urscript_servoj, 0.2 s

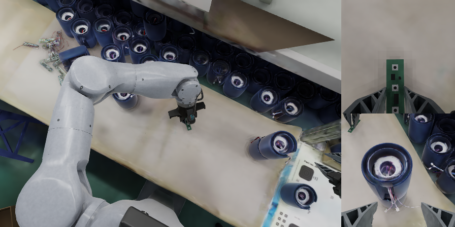R joints 38 0 -38 -90 41 20 74, 390 -355 305, 26 56 -79, 91 -42 0, 40. L joints 9 -64 27 -75 -19 -7 -58, 375 56 45, -24 -23 -94, -69 73 -1, 16. Camera 153 19 1008, 22 11 -97, 45 -89 0
servoj([0.6647, 0.0003, -0.6644, -1.5760, 0.7144, 0.3440, 1.2968]) # right
rq_move(131) # right
servoj([0.1598, -1.1226, 0.4768, -1.3109, -0.3323, -0.1169, -1.0064]) # left
rq_move(205) # left

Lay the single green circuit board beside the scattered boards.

rq_move(130) # right
servoj([0.1492, -1.0830, 0.4763, -1.3522, -0.3390, -0.0887, -0.9996]) # left
rq_move(255) # left
